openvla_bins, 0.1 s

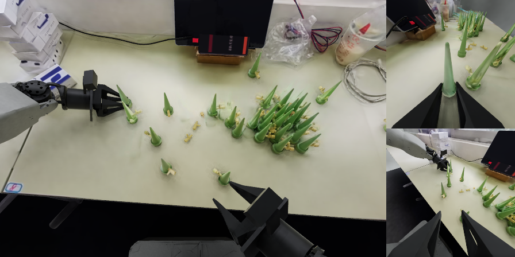R 62 124 367, -60 -40 69, 74 -61 29, 42. L -208 -79 598, 91 2 42, 17 90 -41, 27. Camera 530, 0 -43 -91

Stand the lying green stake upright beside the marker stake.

128 128 128 128 128 128 124 128 129 129 128 128 128 0
